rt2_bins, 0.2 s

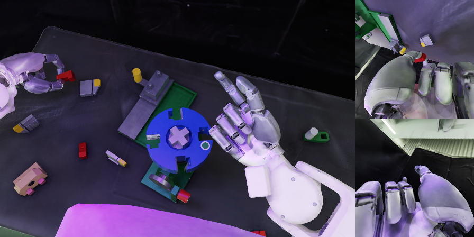R 447 -18 371, 32 59 74, -40 -63 67, 41, tips -47 -68 201, -45 -118 201, -21 -75 99, -2 -79 92, 15 -87 82. L 512 396 113, 20 -38 -90, 86 52 -2, 13, tips -42 86 193, -41 107 194, -20 75 102, 0 77 96, 19 83 84. Camera 187 3 796, 38 9 -92, 24 -97 0

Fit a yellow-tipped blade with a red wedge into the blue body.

0 128 131 133 123 122 128 141 128 128 128 128 128 128 128 128 128 128 128 128 128 128 128 126 122 136 123 125 125 255 128 128 128 128 128 128 128 128 128 128 128 128 128 128 128
